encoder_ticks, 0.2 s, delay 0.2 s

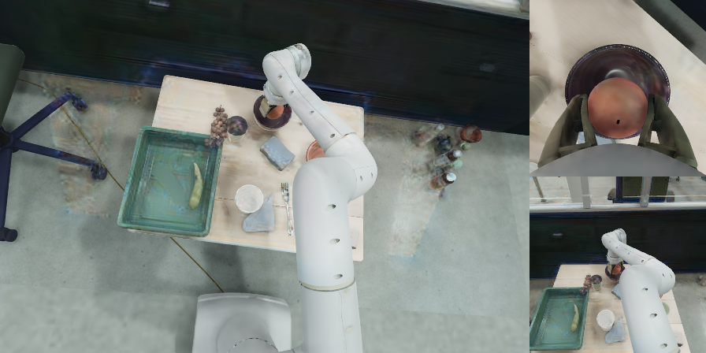R joints 12 70 33 32 -33 83 -180, 784 -34 88, 1 0 -100, 53 -85 0, 73. Camera 238 90 1054, 29 -10 -95, 6 -99 13
2190,2843,2426,2409,1675,2991,-4,73

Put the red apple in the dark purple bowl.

2193,2882,2424,2400,1666,2964,-6,33
